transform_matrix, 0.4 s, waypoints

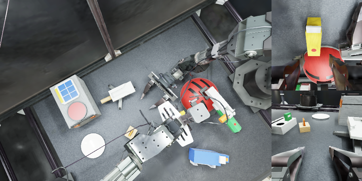R 173 -24 19, -21 96 -18, 98 21 0, 49. L 61 -94 92, 0 -46 -89, 100 -1 0, 46. Camera 131 52 753, 15 -8 -99, -51 -86 0
right matrix: -0.039 0.978 -0.206 0.173 0.175 0.210 0.962 -0.024 0.984 0.002 -0.179 0.019; gripper: 0.049
left matrix: 0.011 1.000 -0.002 0.061 0.890 -0.010 -0.456 -0.094 -0.456 0.003 -0.890 0.092; gripper: 0.046

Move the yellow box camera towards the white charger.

right matrix: -0.039 0.981 -0.190 0.178 0.157 0.194 0.968 -0.024 0.987 0.008 -0.161 0.025; gripper: 0.050
left matrix: 0.016 1.000 -0.014 0.056 0.899 -0.021 -0.438 -0.089 -0.438 -0.005 -0.899 0.081
